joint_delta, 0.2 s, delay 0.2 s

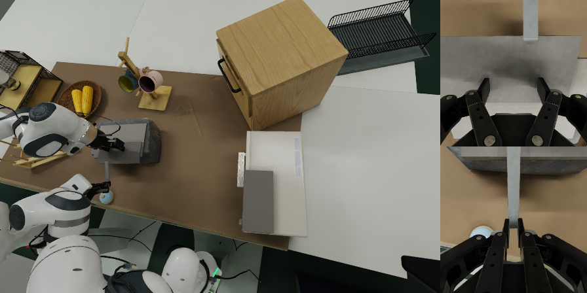R joints 86 -16 -23 -142 -36 137 78, 272 37 127, 39 8 -92, 19 -98 -1, 14. L joints -63 0 21 -120 0 119 131, 427 49 136, 0 0 -100, -18 98 -1, 71. Camera 255 -583 921, 30 20 -93, 20 -97 -15

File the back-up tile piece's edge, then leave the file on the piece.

R505615541567405533637486 L500504500501500500500499
